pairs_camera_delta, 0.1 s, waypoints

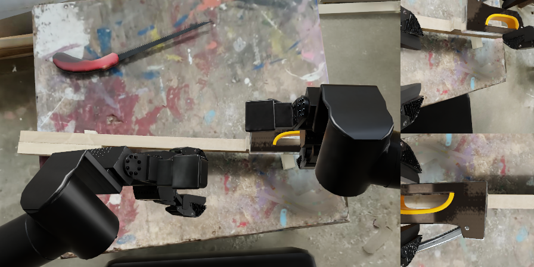R 199 9 916, 0 20 98, 1 -98 20, 57. L 5 95 874, 57 18 80, -4 98 -20, 48. Camera 1018, 0 -20 -98

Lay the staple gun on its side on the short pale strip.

R: position x=-2 y=+17 z=-5 rotation rx=-0.3 ry=+0.3 rz=+1.7 grip=-41 | L: position x=-1 y=+1 z=-1 rotation rx=-0.2 ry=+0.2 rz=-0.6 grip=+1
